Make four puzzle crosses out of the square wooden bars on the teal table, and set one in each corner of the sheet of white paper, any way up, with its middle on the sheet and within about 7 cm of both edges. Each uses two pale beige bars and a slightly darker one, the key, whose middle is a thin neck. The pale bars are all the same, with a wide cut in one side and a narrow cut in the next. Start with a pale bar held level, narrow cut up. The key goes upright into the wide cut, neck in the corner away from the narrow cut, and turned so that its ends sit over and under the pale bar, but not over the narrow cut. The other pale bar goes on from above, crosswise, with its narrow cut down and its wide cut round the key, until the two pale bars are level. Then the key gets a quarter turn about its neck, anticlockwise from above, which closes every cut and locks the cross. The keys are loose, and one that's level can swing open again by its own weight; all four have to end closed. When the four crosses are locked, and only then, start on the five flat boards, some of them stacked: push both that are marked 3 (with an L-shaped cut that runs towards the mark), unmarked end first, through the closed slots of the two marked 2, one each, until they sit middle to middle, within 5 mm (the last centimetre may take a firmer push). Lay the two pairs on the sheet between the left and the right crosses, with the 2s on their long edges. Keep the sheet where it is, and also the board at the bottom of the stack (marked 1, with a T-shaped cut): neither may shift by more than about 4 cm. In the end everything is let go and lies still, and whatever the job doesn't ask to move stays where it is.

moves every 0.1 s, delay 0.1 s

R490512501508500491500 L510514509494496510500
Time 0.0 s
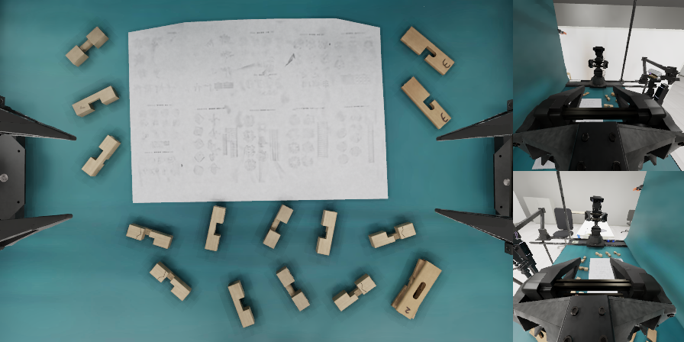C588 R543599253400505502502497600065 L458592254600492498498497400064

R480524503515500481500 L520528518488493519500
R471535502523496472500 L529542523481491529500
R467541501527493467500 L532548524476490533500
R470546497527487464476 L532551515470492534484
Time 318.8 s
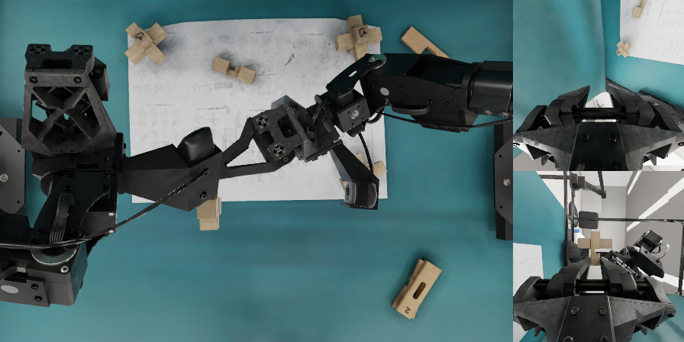C588 R485615251413500451500400500019 L456606281482564574494575434041

R507502472 L488545515499457476500
R506503486 L490547513500456479500
R504503496 L491547511501456481500
R504503500 L496545510503455482500
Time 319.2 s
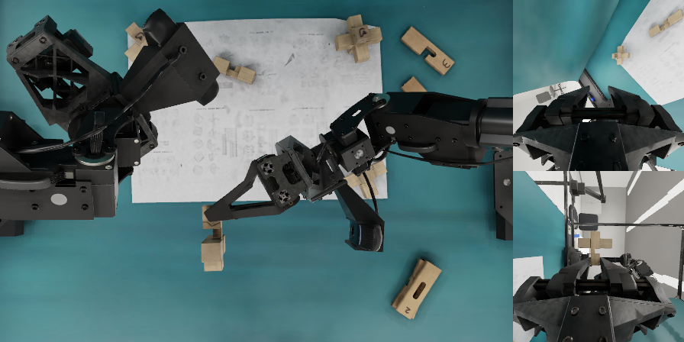C588 R486615242413500451500400501019 L452621287466575557558565451041

R504502501 L499544509504455483500
R504503501 L507541507505454483500
R503503500 L514538507505454482500
R502502500 L524537507506454481500
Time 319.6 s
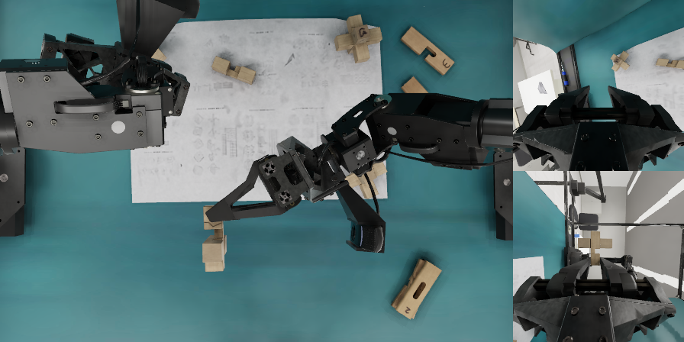C588 R487615242413500451500400501019 L453633290457580541586551492041

R502501500 L532537507507455481500
L545537508508455481500
L555537508507455481500
L568537507507457480500
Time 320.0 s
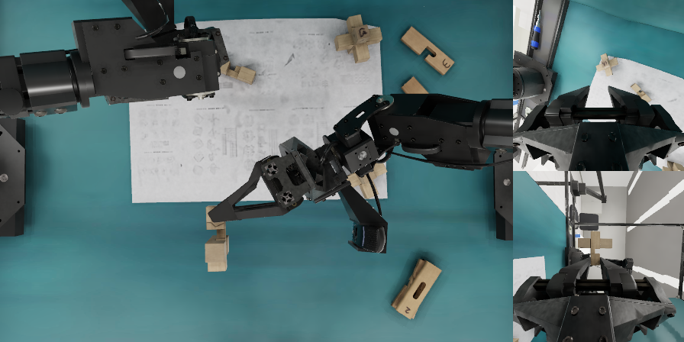C588 R487615242413500451499400500019 L465645292458588525584527547041

L576537506506458478500
L572535504504464481500
L565531502503468483500
L539520501501481490500
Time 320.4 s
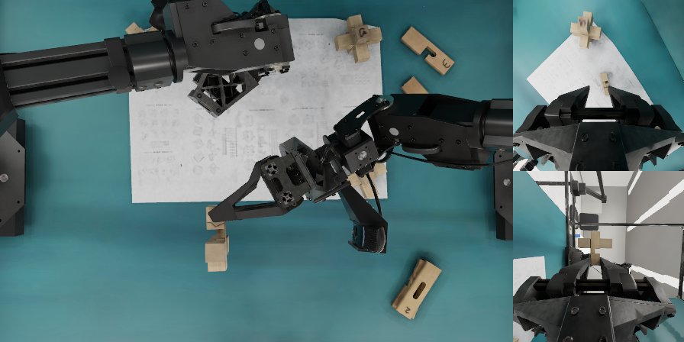C588 R487615242413500451499400500019 L490657294471595514554504584041

L518510499500492495500
L506503499499498498500
L503501499
L502501499
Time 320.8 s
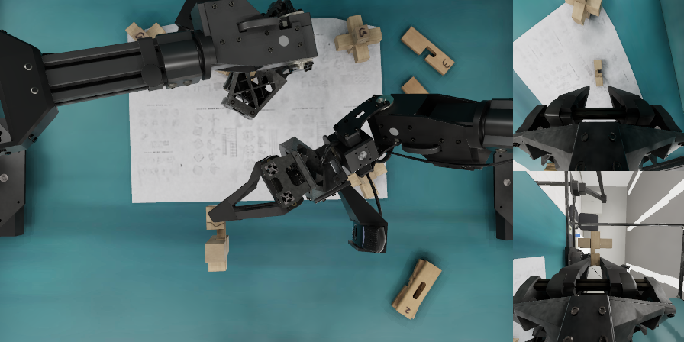C588 R487615242413500451499400500019 L497660294476596512545500589041

hold
hold
hold
hold
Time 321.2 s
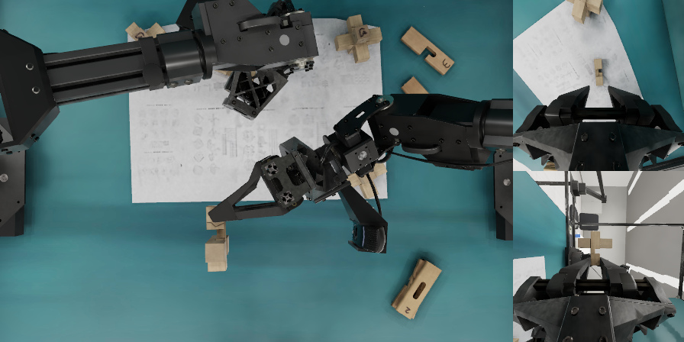C588 R487615242413500451499400500019 L498660294476597511544501590041

hold
L497509501500495500500
L495517504500490500500
L495522503500492501500
L495523501499496501500
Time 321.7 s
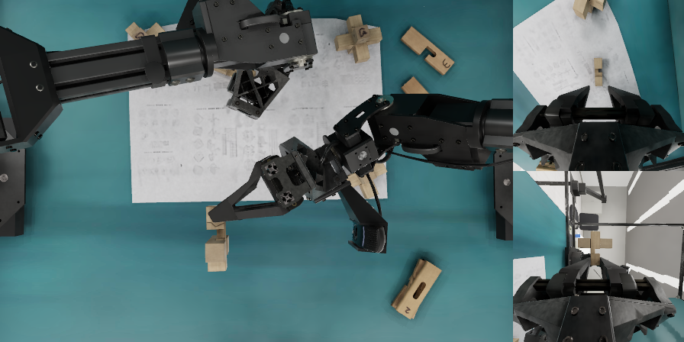C588 R487615242413500451499400500019 L498663294477597510538500593041

L496521499
L496519498
L495515498
L495512498
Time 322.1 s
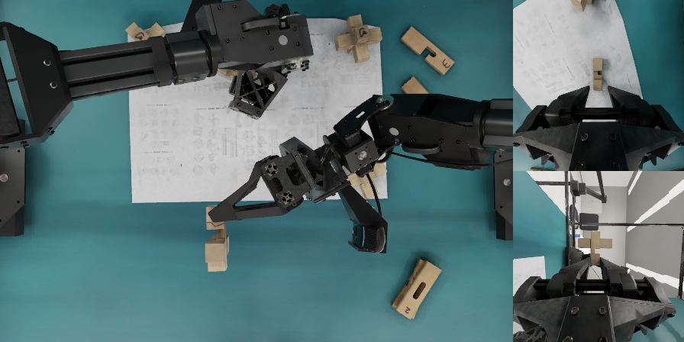C588 R487615242413500451499400500019 L498669295477597509536500593041

L496508499
L496506499
L496504499
L496504499
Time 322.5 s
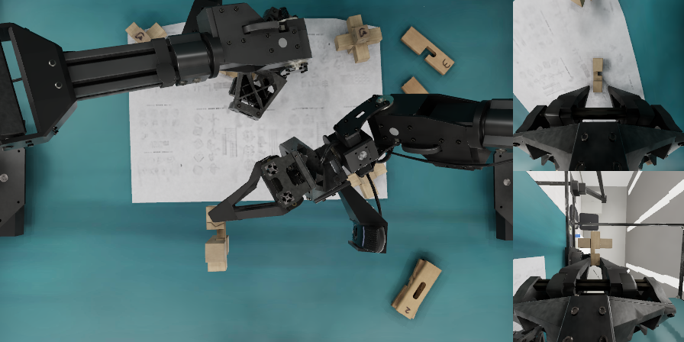C588 R487615242413500451499400500019 L498671295477597509536500593041

L496503499
L496503499
L497502499
L498501499
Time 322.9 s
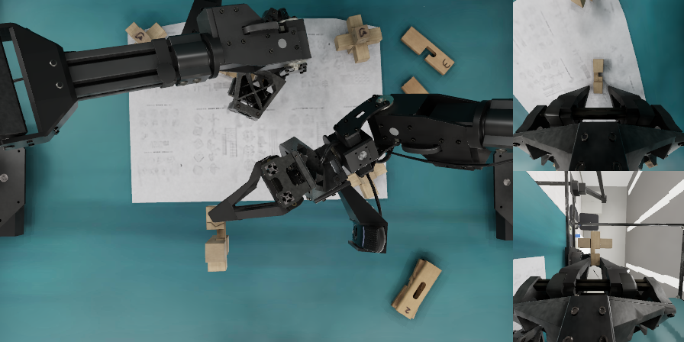C588 R487615242413500451499400500019 L497672295476597508536501593041

hold
hold
hold
hold
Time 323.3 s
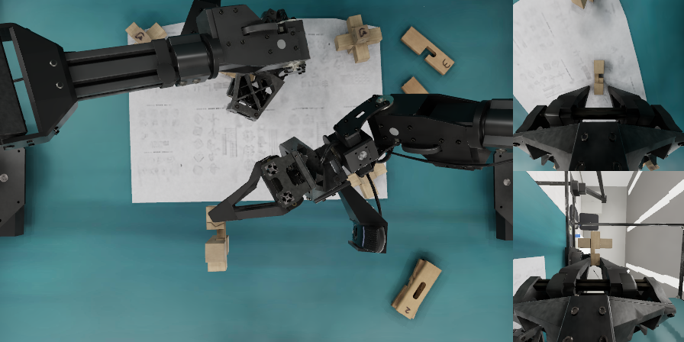C588 R487615242413500451499400500019 L496672295476597508536501593041

hold
L500499500500500500460
L500499500500500500460
L500499500500500500473
L500499500500500500482
